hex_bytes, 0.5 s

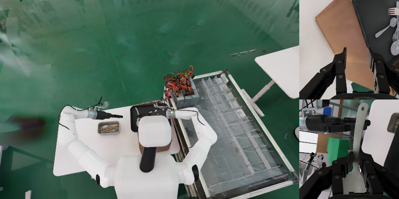R -107 1145 551, -97 25 7, 26 94 24, 9. L -267 1223 584, 67 70 26, 75 -61 -27, 35. Camera 1581, -1 85 52, 100 2 0

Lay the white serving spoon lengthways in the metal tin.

7DB7C486F8E27FA7E0FFF871A707CE60C88F5C3A38
